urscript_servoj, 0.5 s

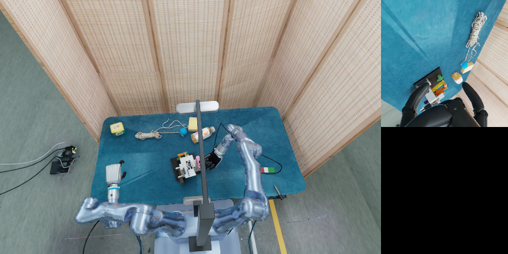R joints 86 -82 -8 -39 3 -73 56, 348 -36 174, 5 100 0, 1 0 -100, 19, tips -29 100 108, -50 115 132, -52 87 95, -55 85 65, -70 83 53. L joints -15 -72 11 -93 74 107 9, 332 409 206, 53 -50 -69, 82 7 57, 51, tips 25 94 124, 45 132 140, 38 76 82, 48 74 63, 62 70 51. Camera -181 36 1406, 54 -2 -84, -6 -100 -1
servoj([1.4957, -1.4322, -0.1434, -0.6809, 0.0473, -1.2686, 0.9771]) # right
rq_move(203) # right
set_thumb([-0.029, 0.100, 0.108]) # right
set_index([-0.050, 0.115, 0.132]) # right
set_middle([-0.052, 0.087, 0.095]) # right
set_ring([-0.055, 0.085, 0.065]) # right
set_little([-0.070, 0.083, 0.053]) # right
servoj([-0.2572, -1.2613, 0.1945, -1.6247, 1.2842, 1.8611, 0.1623]) # left
rq_move(120) # left
set_thumb([0.025, 0.094, 0.124]) # left
set_index([0.045, 0.132, 0.140]) # left
set_middle([0.038, 0.076, 0.082]) # left
set_ring([0.048, 0.074, 0.063]) # left
set_little([0.062, 0.070, 0.051]) # left

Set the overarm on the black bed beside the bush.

servoj([1.4926, -1.4281, -0.1440, -0.6893, 0.0446, -1.2633, 0.9760]) # right
rq_move(151) # right
set_thumb([-0.031, 0.098, 0.112]) # right
set_index([-0.052, 0.122, 0.134]) # right
rq_move(115) # left
set_thumb([0.024, 0.095, 0.124]) # left
